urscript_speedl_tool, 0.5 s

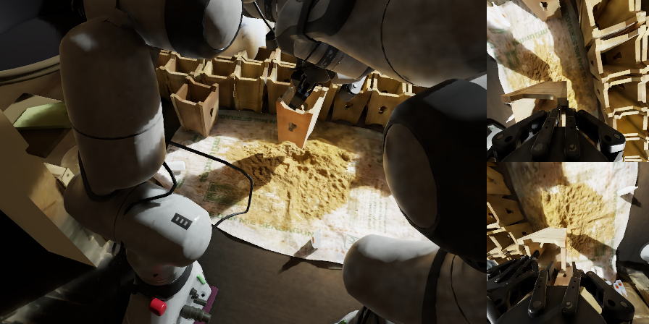R 124 568 643, -26 94 22, -47 8 -88, 44. L 155 625 741, 4 99 -11, 48 8 88, 11. Camera 845, -2 79 62, 100 2 0

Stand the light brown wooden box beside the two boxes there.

speedl(in_tool([0.000, 0.000, -0.001, 0.00, 0.00, 0.00]), a=5) # right
rq_move(129) # right
speedl(in_tool([-0.002, 0.002, 0.002, 0.00, 0.00, -0.01]), a=5) # left
rq_move(255) # left
